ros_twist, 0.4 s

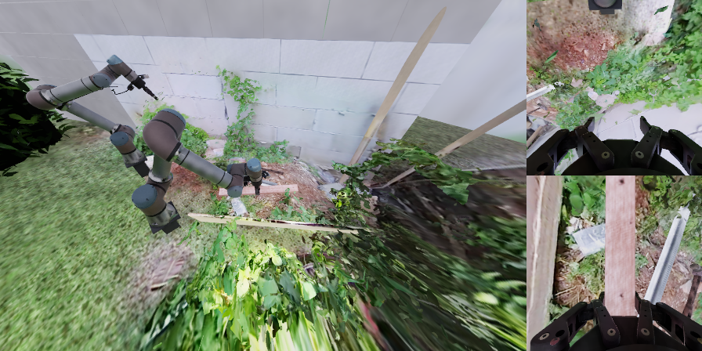R 582 -621 130, 17 11 -98, 64 75 19, 57. L 379 428 540, 47 -2 -88, 2 100 -1, 88. Camera 137 -1172 998, 47 52 -71, 74 -67 0

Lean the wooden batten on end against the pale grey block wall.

right_twist: {linear: {x: 0.000, y: 0.000, z: -0.001}, angular: {x: 0.00, y: 0.00, z: 0.00}}
right_gripper: {position: 0.018}
left_twist: {linear: {x: 0.000, y: 0.000, z: 0.000}, angular: {x: 0.00, y: 0.00, z: 0.00}}
left_gripper: {position: 0.088}
